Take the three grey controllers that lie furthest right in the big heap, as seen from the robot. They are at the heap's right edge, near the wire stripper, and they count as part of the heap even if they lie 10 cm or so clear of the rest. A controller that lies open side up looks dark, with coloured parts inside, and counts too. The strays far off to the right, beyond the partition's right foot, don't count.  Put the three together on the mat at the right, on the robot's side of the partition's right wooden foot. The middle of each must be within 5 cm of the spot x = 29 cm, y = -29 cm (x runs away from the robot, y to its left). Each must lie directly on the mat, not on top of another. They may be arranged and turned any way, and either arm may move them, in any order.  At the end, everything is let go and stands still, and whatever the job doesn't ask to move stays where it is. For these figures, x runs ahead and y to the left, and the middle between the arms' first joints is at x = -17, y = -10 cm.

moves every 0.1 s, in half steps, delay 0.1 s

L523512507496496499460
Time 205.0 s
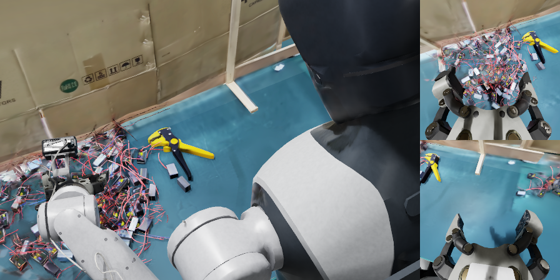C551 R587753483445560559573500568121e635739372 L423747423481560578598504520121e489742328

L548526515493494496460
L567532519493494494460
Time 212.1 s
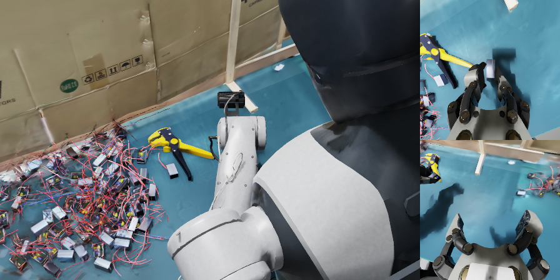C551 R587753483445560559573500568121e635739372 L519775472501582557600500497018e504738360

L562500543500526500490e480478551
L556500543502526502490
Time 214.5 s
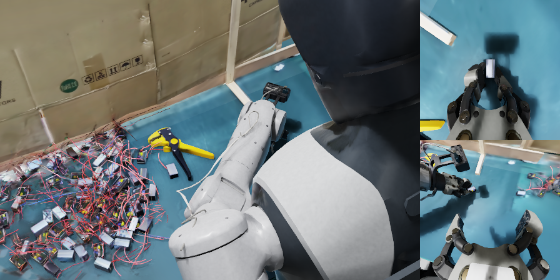C551 R587753483445560559573500568121e635739372 L545791490523582553592501460027e502721385

hold
hold
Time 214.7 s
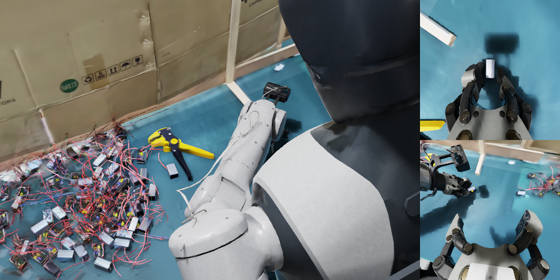C551 R587753483445560559573500568121e635739372 L545791490523581553592501460029e502721385

hold
hold
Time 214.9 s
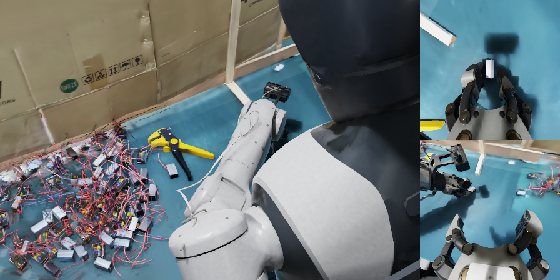C551 R587753483445560559573500568121e635739372 L545791490523581553592500460029e502721385

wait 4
L500482500
L500462500
L496438501
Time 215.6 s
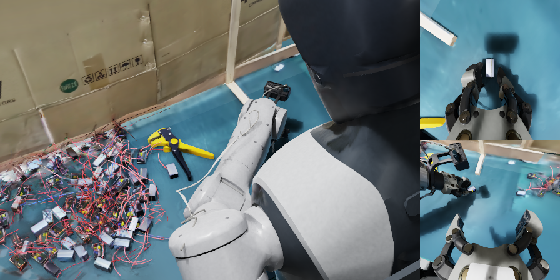C551 R587753483445560559573500568121e635739372 L545787490523582553592501460029e501722385

L488424497500504500500
L467438491502512498500
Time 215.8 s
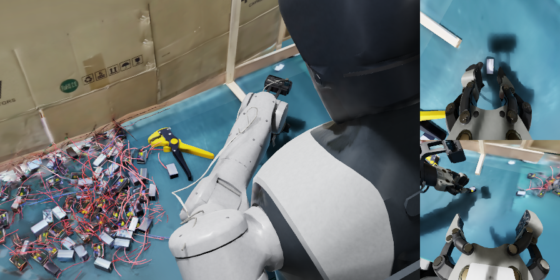C551 R587753483445560559573500568121e635739372 L544780489523582552591500459029e498722384

L446456484502518498500
L429472478500516502500e426504483
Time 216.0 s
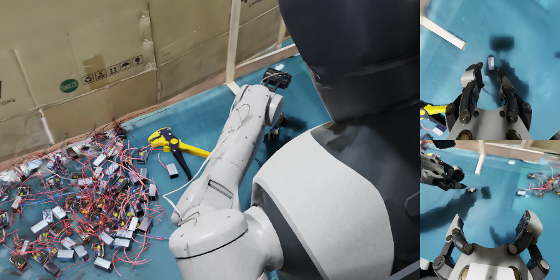C551 R587753483445560559573500568121e635739372 L540775487527582551588500452029e492723383

L458480488502508500500e451498491
L456486488502512500529
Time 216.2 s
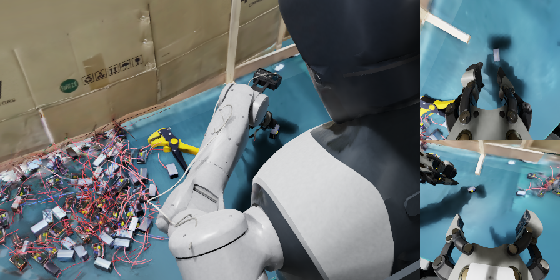C551 R587753483445560559573500568121e635739372 L534773486529582550586501450029e486723381

L448492476500520500529
L424494474500518502518
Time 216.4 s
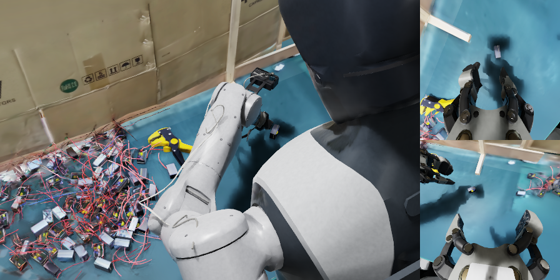C551 R587753483445560559573500568121e635739372 L530773483533582547582500443054e481723379

L450492485502512500500
L452494487502512500500
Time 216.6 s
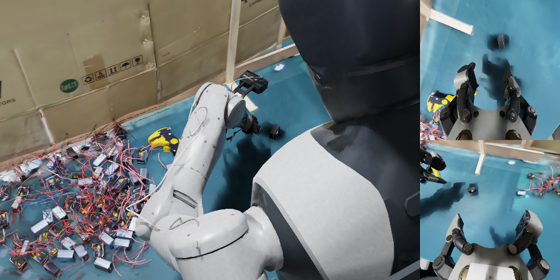C551 R587753483445560559573500568121e635739372 L523772480535582545579500439057e477723378

L446496477500518500500
L425498477500518500500
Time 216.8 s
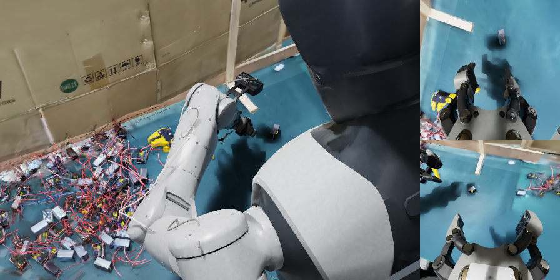C551 R587753483445560559573500568121e635739372 L519772478538582543574500433057e473723376

L448496486502512500500
L450498487502510500500
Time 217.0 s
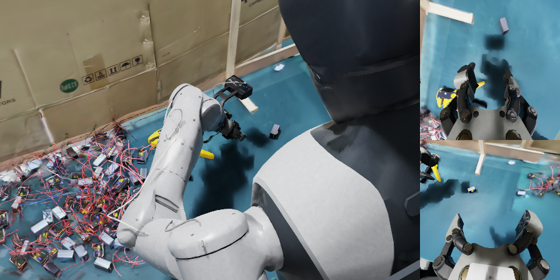C551 R587753483445560559573500568121e635739372 L513772476540582541571500429057e469722374

L446500477500518500500
L426502475500518500500
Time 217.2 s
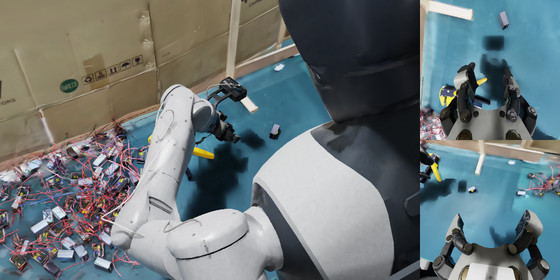C551 R587753483445560559573500568121e635739372 L508772473544582537565500424057e465721373

L448500486500510500500
L450504487500510500500
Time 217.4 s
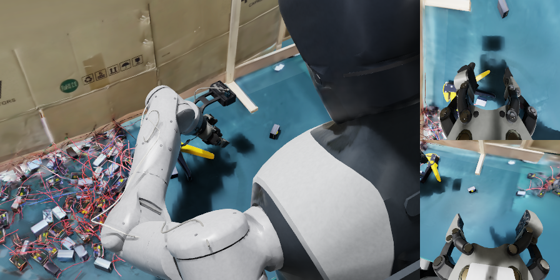C551 R587753483445560559573500568121e635739372 L502773471545582535562500421057e462719371

L444506477502518500500
L424510474500516502500
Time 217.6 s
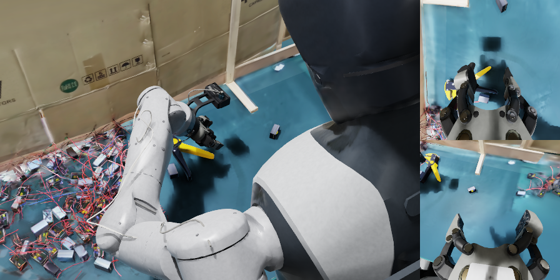C551 R587753483445560559573500568121e635739372 L497773468548582532556500417057e460718370

L448506484500510500500
L452506487500510500500e459458499
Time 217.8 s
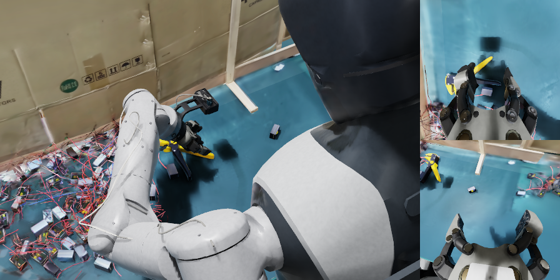C551 R587753483445560559573500568121e635739372 L491774466549582530552500415057e457716370

L443512479500516500500e430412509
L420516472499516506500
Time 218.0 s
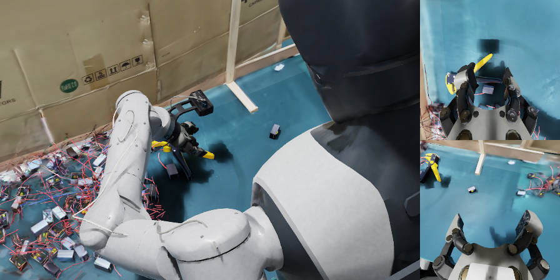C551 R587753483445560559573500568121e635739372 L488774465554580528547500412057e451709370

L435514477498512508500
L451514483499510506500
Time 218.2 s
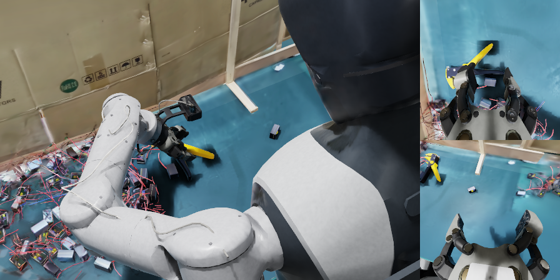C551 R587753483445560559573500568121e635739372 L481776462553581526543500410057e446700372

L461512483499510504500
L455512483499508506500
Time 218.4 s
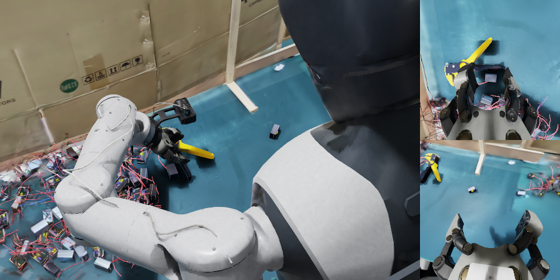C551 R587753483445560559573500568121e635739372 L478777461554581523540500408057e445695374

L464508488499508504500e499460520
L474508490500506502500e504468519
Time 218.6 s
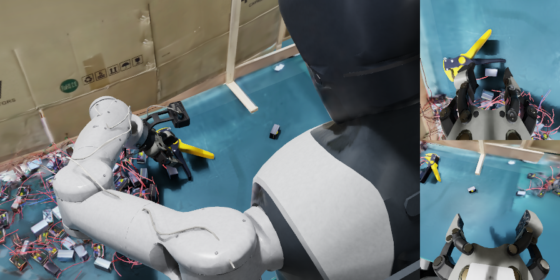C551 R587753483445560559573500568121e635739372 L475778459554581522537500407057e445691375

L479506493499506504500
L481506494
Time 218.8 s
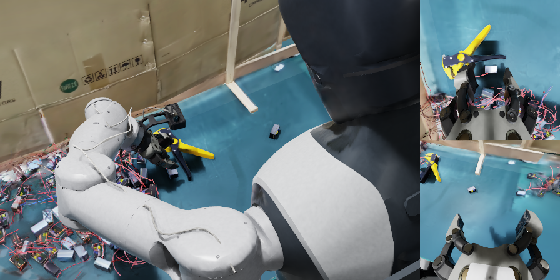C551 R587753483445560559573500568121e635739372 L472779458554582521536500407057e445689376

L488502497500504500500
L489502495e507486514
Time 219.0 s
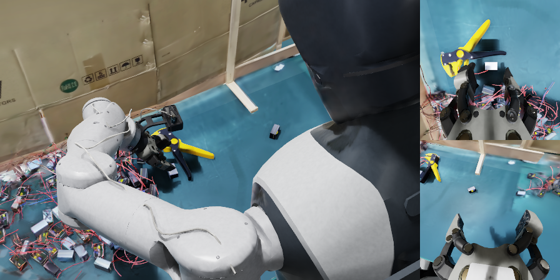C551 R587753483445560559573500568121e635739372 L471779458555581520535500406057e445688377

L487504495500504502500
L488502497
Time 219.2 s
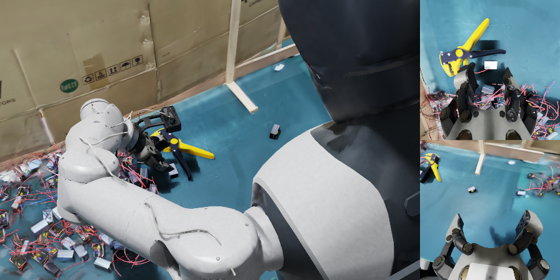C551 R587753483445560559573500568121e635739372 L470779457554582520534500406057e445688378

L494502499
hold
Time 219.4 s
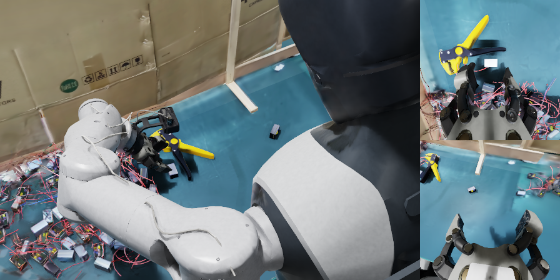C551 R587753483445560559573500568121e635739372 L469779457554582520533501406057e445687378

Le505494507
Le505492507
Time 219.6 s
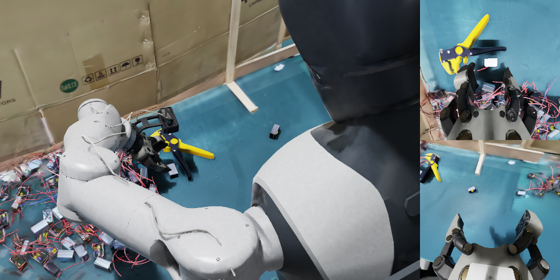C551 R587753483445560559573500568121e635739372 L469780457554582519533500406057e446687379

hold
hold
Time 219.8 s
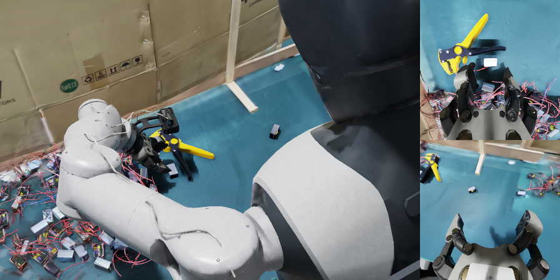C551 R587753483445560559573500568121e635739372 L469779457554582519533500406057e446686379

hold
hold
hold
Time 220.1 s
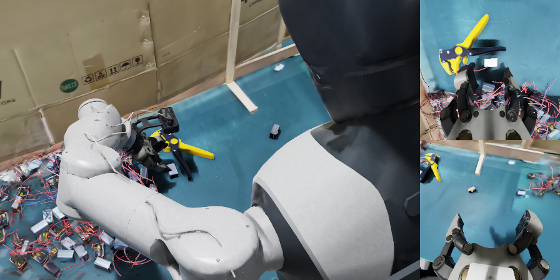C551 R587753483445560559573500568121e635739372 L469779457554582519533500406057e446686379

hold
hold
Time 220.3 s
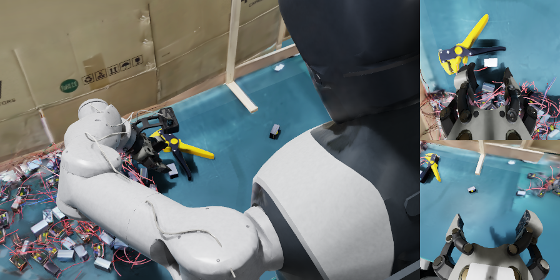C551 R587753483445560559573500568121e635739372 L469779457554582519533500406057e446686379

L515510506
L529522509
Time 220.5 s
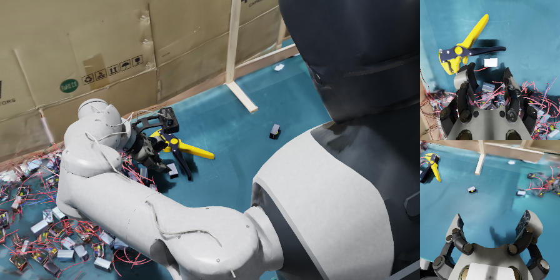C551 R587753483445560559573500568121e635739372 L470780458554582520533501406057e447687380

L530534505
L522538503
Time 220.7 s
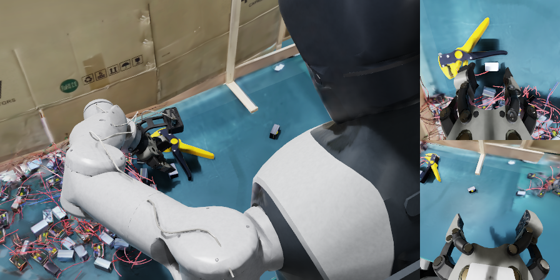C551 R587753483445560559573500568121e635739372 L473783459554582520533501406057e448689381

L510538500e526514522
L505534497e526512520
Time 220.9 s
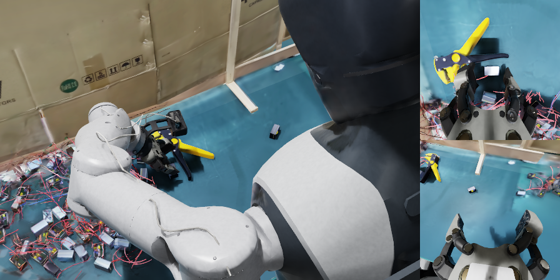C551 R587753483445560559573500568121e635739372 L475786459555581520533501406057e450690383

L495530495
L496522499
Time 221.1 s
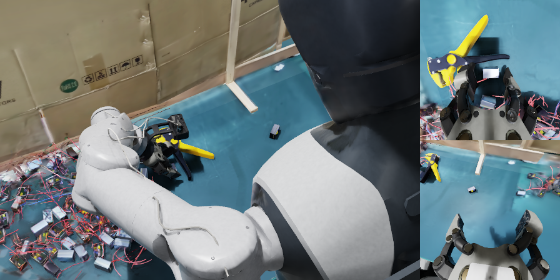C551 R587753483445560559573500568121e635739372 L475789459554582520533501406057e452691384

L499516496498502500460
L499506496498502500460
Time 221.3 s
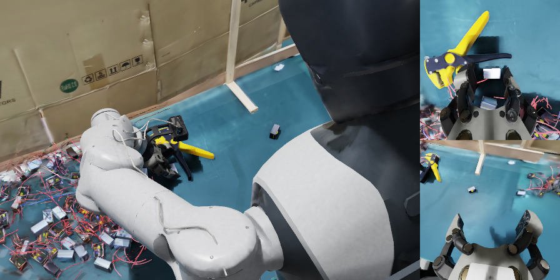C551 R587753483445560559573500568121e635739372 L475790459555581519533500405044e454692385

L498504498500500502460
L500502498500500502464
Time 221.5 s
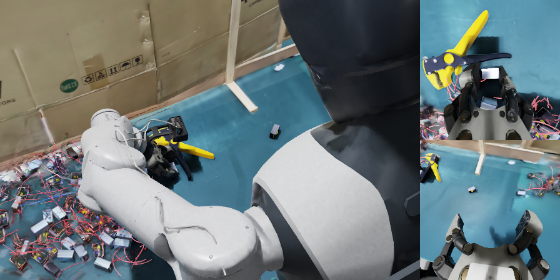C551 R587753483445560559573500568121e635739372 L475790459554582519532500405037e454693385

L500502498500500500464
L498502498500500500464
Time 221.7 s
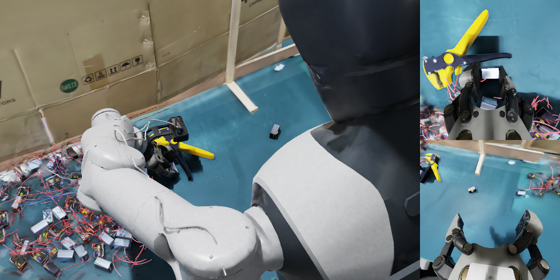C551 R587753483445560559573500568121e635739372 L475790459554582519532501405037e454693385

L498490498
L500478498
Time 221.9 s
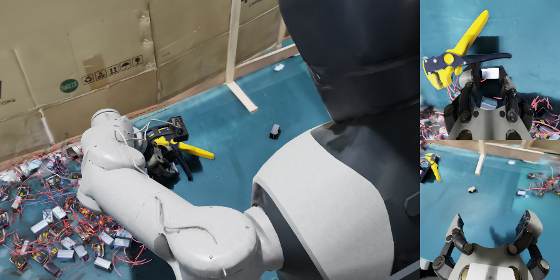C551 R587753483445560559573500568121e635739372 L475790459554582519532500405037e453692384

L500458500
L499444504
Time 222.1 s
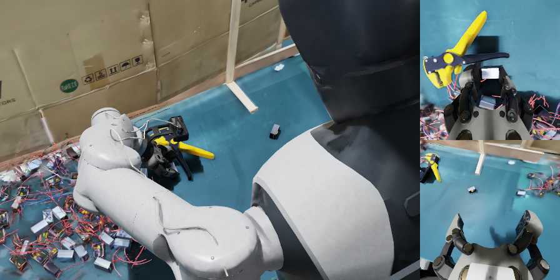C551 R587753483445560559573500568121e635739372 L475787458554582518532500405037e451689383

L508438508e484442500
L518438510e489442504
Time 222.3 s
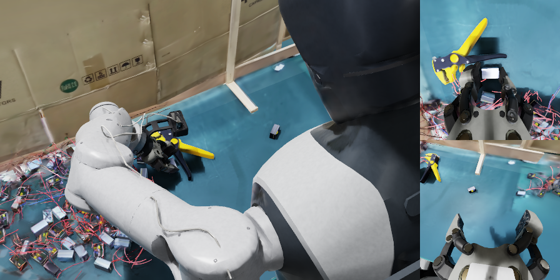C551 R587753483445560559573500568121e635739372 L476781459555581519533500406037e449684383

L509464504
L502486502
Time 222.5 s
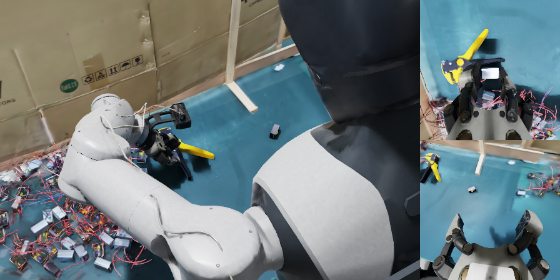C551 R587753483445560559573500568121e635739372 L477776460554582519532501405037e448681383

hold
hold
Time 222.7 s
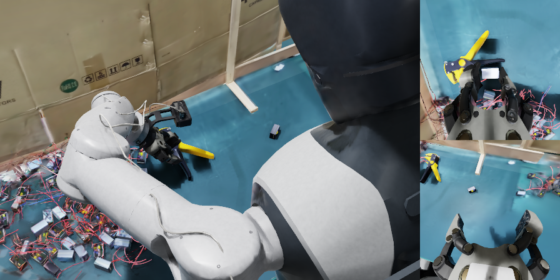C551 R587753483445560559573500568121e635739372 L477776460554582519532500405037e448680383

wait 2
L526496510500490500490
L555494519500480500490
L576490519500480498490
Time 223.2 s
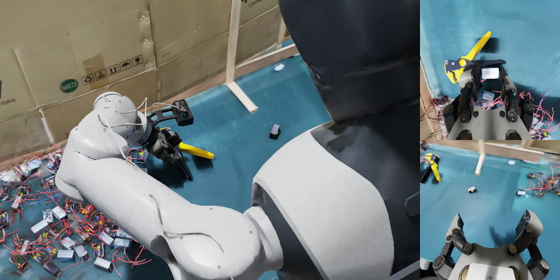C551 R587753483445560559573500568121e635739372 L481776462552582523540501408037e448679383

L574490519500480498490
L568490517500482498490
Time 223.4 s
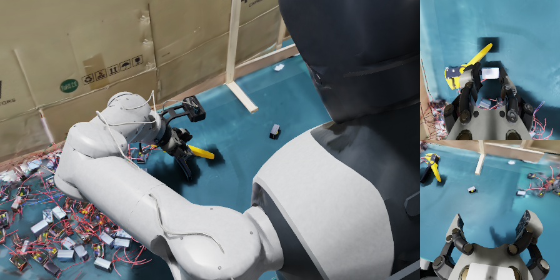C551 R587753483445560559573500568121e635739372 L488776464550582528548501412037e448678383

L570492518500482498490
L574492519500478498490
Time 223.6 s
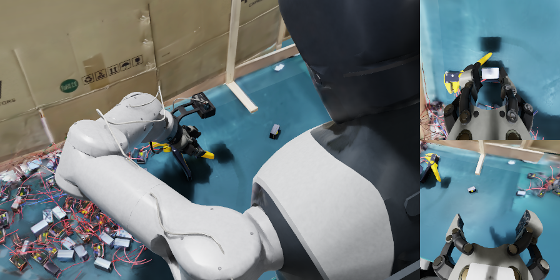C551 R587753483445560559573500568121e635739372 L494775466548582532555501416037e448677384

L576492517498480498490
L578494518498480498490
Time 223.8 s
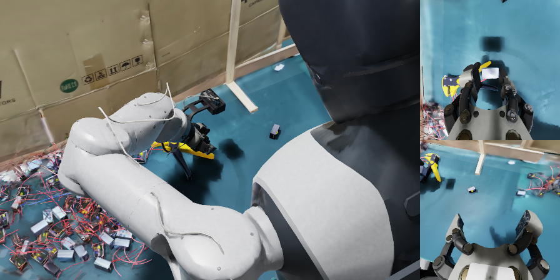C551 R587753483445560559573500568121e635739372 L501774468545582536562500421037e450677386

L577496522500478500490e518526512
L578500516500480500490e520532513
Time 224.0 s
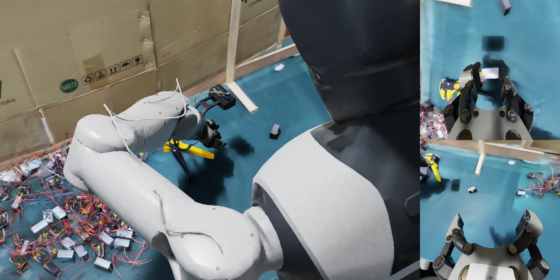C551 R587753483445560559573500568121e635739372 L508774471540582540569501427037e452679387

L580500516501480496490
L580500516501480496490
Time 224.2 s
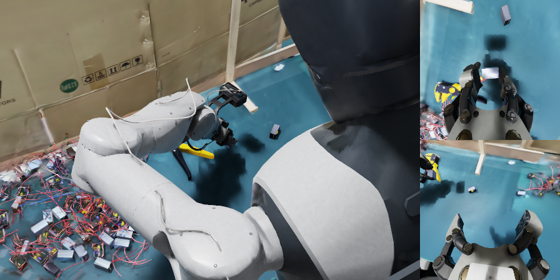C551 R587753483445560559573500568121e635739372 L515774473537582544575501433037e454682389

L578502518498480498490
L578504516498480498490
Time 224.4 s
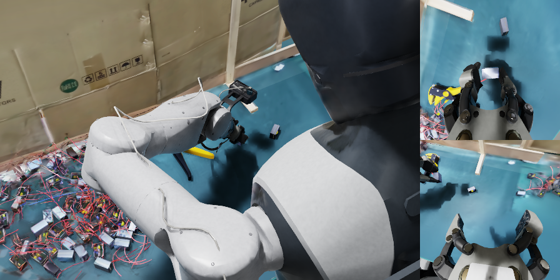C551 R587753483445560559573500568121e635739372 L522774475534582546580501440037e458684391

L578504520500478498490
L568504516500482498490e545536518
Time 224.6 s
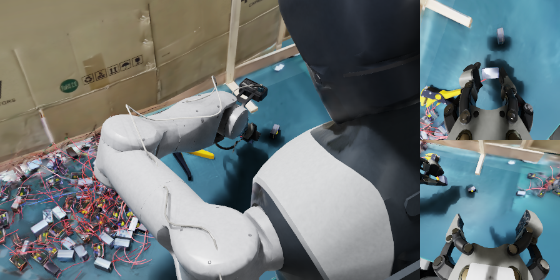C551 R587753483445560559573500568121e635739372 L529775477529582549585501447037e463686394

L568512516500484498490e552542516
L564522517500480498490
